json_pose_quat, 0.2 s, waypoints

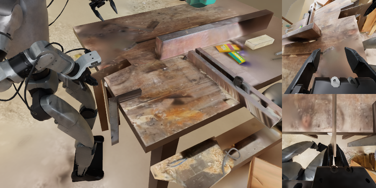R 210 -177 15, 51 30 -81, 38 -92 -10, 2. L 280 93 146, 48 -63 -61, -87 -32 -36, 58. Camera 296 -749 497, 10 71 -70, 99 -13 1
{"right": {"position": [0.210, -0.177, 0.015], "rotation": [0.106, -0.936, -0.169, -0.290], "gripper": 0.002}, "left": {"position": [0.280, 0.093, 0.146], "rotation": [0.098, 0.688, -0.573, 0.433], "gripper": 0.058}}

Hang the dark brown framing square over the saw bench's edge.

{"right": {"position": [0.213, -0.187, 0.009], "rotation": [0.063, -0.940, -0.166, -0.291], "gripper": 0.000}, "left": {"rotation": [0.100, 0.689, -0.571, 0.434], "gripper": 0.059}}
